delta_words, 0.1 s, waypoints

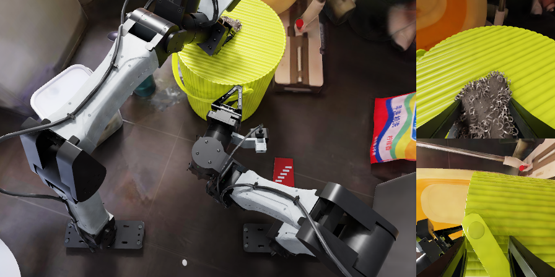R 64 593 305, 42 -2 91, 7 100 -1, 44. L 33 553 457, 56 63 54, 69 0 -72, 46. Camera 835, 0 94 33, 100 0 0

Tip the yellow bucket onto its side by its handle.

R left 3 up 5 near 1 ccw 1 close 27 L left 1 down 3 near 2 tipnear 1 close 7
